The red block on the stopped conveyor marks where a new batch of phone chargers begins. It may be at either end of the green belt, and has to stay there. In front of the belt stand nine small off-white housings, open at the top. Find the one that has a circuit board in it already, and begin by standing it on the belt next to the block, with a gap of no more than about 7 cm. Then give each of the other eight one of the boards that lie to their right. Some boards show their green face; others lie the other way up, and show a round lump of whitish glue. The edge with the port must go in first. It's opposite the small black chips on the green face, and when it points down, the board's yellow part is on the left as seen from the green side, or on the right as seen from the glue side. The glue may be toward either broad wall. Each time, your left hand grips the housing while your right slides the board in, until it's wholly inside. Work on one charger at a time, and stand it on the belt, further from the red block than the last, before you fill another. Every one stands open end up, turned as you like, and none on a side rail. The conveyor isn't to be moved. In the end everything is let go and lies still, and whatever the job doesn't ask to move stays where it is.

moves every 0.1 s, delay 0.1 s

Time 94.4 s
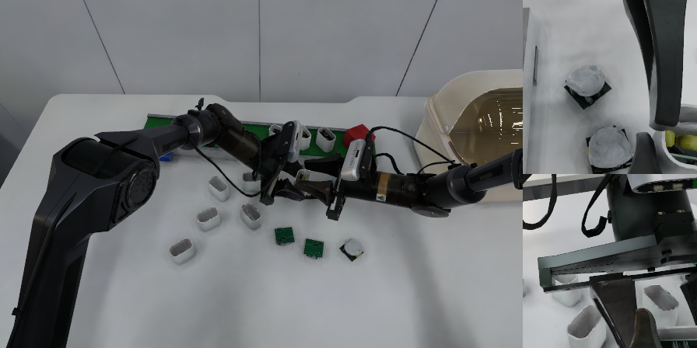C555 R520636346410524536538502592046 L522648347576563483480498402047

R517482495496505497500 L484478534502490501490
R516486496495506496500 L484477534502490501490
R512493498494509495500 L482479535502490501490
R510499499493511495500 L481482535501489501490
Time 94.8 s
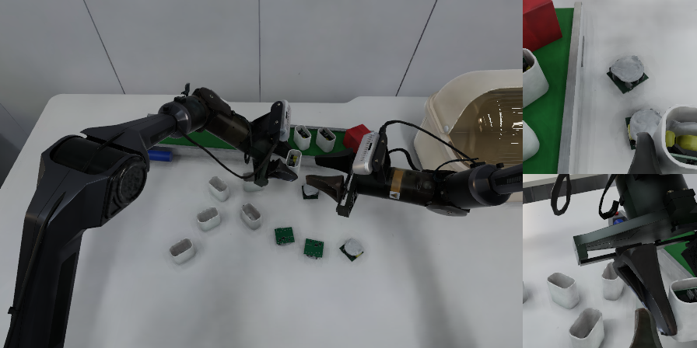C555 R524630345413528540543504590046 L518643357577563492490500400047

R509503500492512494500 L480484537501488501490
R506501501494509496500 L485490525500492501490
R506501500494509497506 L485498526499492502490
R507502499493510497506 L483503530499491502490
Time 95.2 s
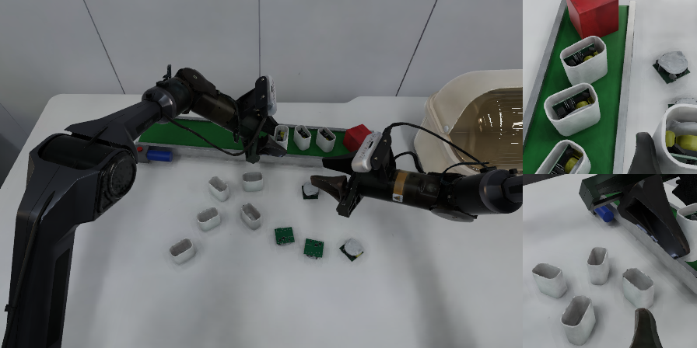C555 R527631345419536547553507585047 L511637368577563502502502400047

R508503498492512496500 L480504536498489502490
R506502500494509497500 L485504526499491502490
R507503500493510497500 L483507527498491502490
R509504499492511497500 L482511531499490502490
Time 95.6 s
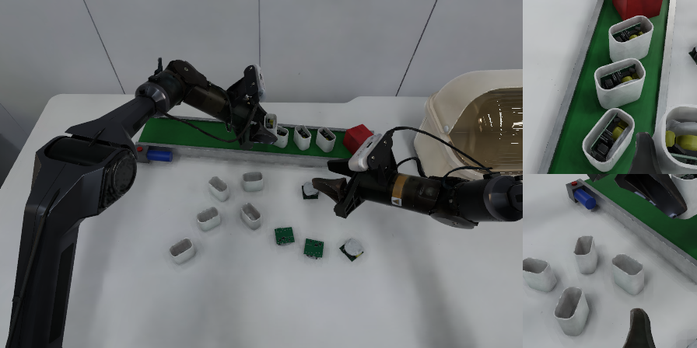C555 R529633344426543552562511578051 L506637377576564509512500401047

R510504498491512497500 L481514535498489501490
R513506499490514497500 L481520534498489501490
R515507500489516496500 L480525533498489501490
R513505500491513497500 L485522525499491501490
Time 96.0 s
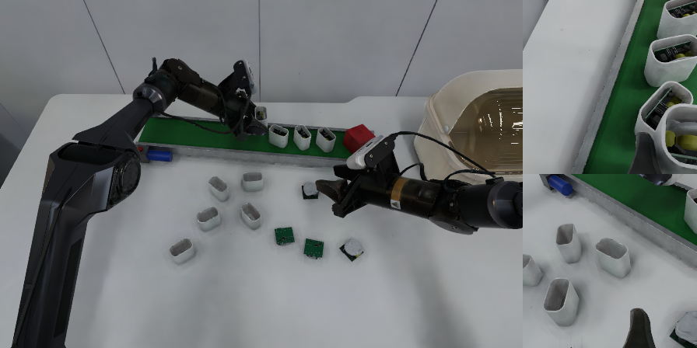C555 R532635343436551557572515568051 L501642388574565516522499403047

R514506500490515498500 L493526516499494501490
R515507499488516498500 L500529511500496501490
R517508498486519498500 L504530507501497501490
R518509497485520498500 L507528505
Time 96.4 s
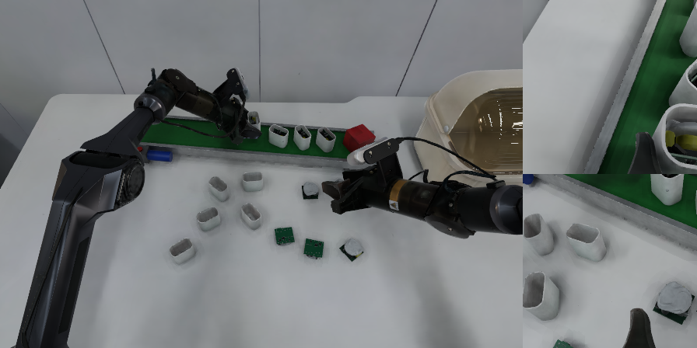C555 R536638343448561560583519553051 L497652392573566518528496404047

R517507497485520498500 L508520503
R515506497485519499500 L508515502
R513504497486519500500 L506509502
R512503497486519501500 L504505503
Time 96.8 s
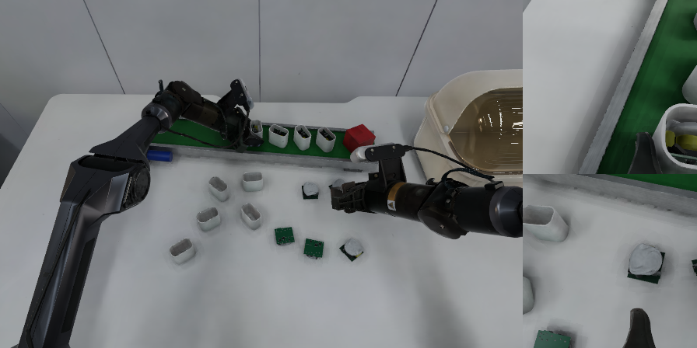C555 R542643341463573557592523530051 L499658392572567519529496404047

R510503495486519501500 L503504502501499500514
R509503493485518500500 L503504502501499500509
R509503492485519501500 L497497500501499500506
R510503492486518500500 L490490499
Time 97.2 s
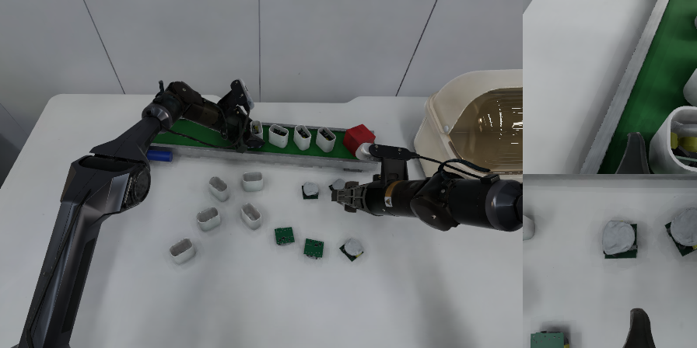C555 R545646338474583549596527505051 L499658392572566519529496404056

R509503492486516500500 L482479496501497501500
R508504492486516501500 L478468494501495502500
R506504493488512501500 L480470496501494502500
R506506492487512501500 L488472492500488503500
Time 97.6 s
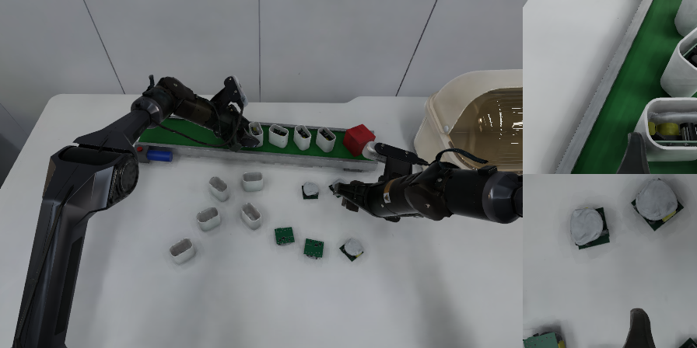C555 R548647335482590540595526484051 L495652388571567519530495405056

R506506491486514501500 L495476486498483506500
R507507491484516501500 L497479478497478507506
R508507490483517501500 L501480472498477507506
R509506491482518502500 L500485467500477507500
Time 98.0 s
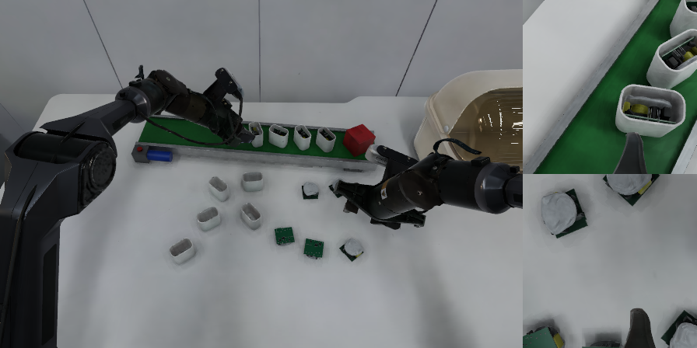C555 R549649331486595528592523467051 L492643382563572529547494412060

R509506491482518502500 L498488465502476507500
R506504494488513501500 L497493478503483505500
R505503495488512501500 L497495478505484503500
R506503496488513502500 L496496472506483503500
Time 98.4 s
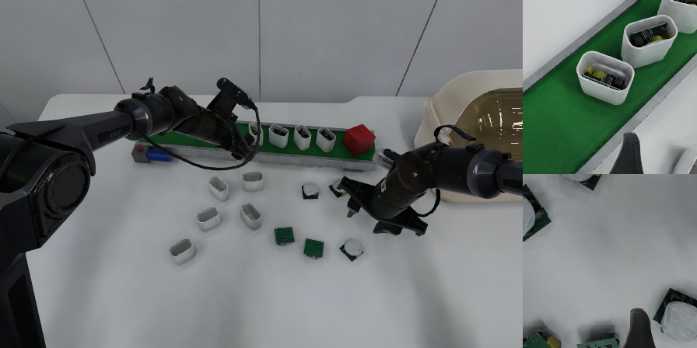C555 R550651329488598514584518449051 L493639370550576541566497425061

R506502497489512502500 L495496476506484502500
R505502495488512502500 L498495473508485500500
R504502495487512502500 L497495470510486499500
R503501495488512502500 L496496470510486499500
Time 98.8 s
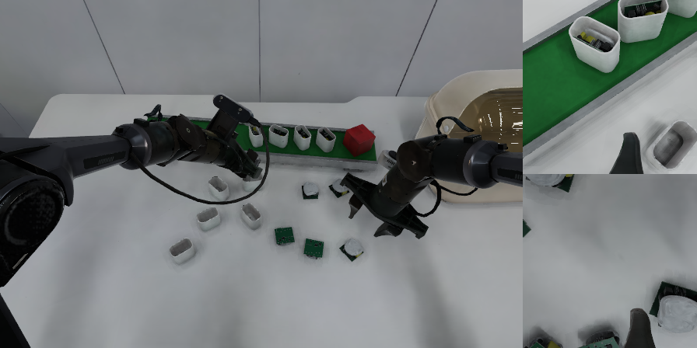C555 R551652327486599504577513437051 L492639360541575552577501437061

R502501495488512502500 L496499470510488498500
R502500497492508501500 L496498482509492498500
R502500496491508501500 L497499478510493495500
R502500496490509502500 L499500472511493494500
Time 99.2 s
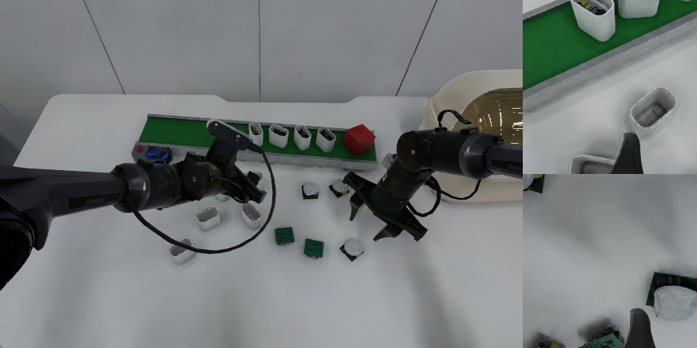C555 R551653326484599495570507429051 L490640349534571562585505447061

R501502495489510503500 L501504466511494493500
R500504495489510503500 L501508465511496492500
R499505495490509502500 L501508468510497491500
R499503497493507501500 L502503479509499493500
